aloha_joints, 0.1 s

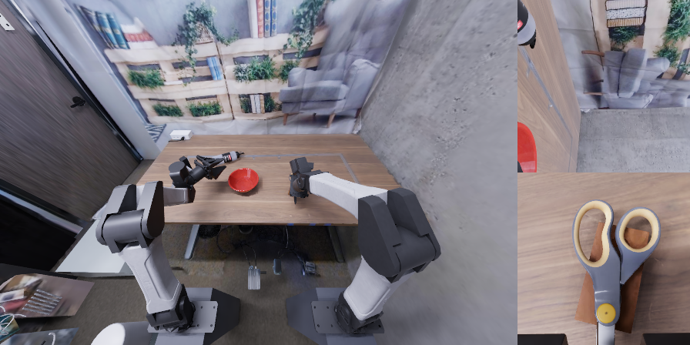R joints 15 107 73 -24 12 21, 416 -158 49, 54 -7 -84, -16 -99 -3, 12. L joints 10 119 63 56 46 -90, 512 183 176, 80 -59 -1, 1 0 100, 47. Camera 19 8 642, 68 1 -73, 0 -100 -2
[0.174, 2.075, 1.094, 0.973, 0.808, -1.569, 0.63, 0.266, 1.868, 1.268, -0.420, 0.204, 0.371, 0.16]

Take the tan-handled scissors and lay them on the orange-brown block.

[0.174, 2.075, 1.094, 0.973, 0.808, -1.569, 0.62, 0.261, 1.868, 1.240, -0.412, 0.219, 0.357, 0.00]
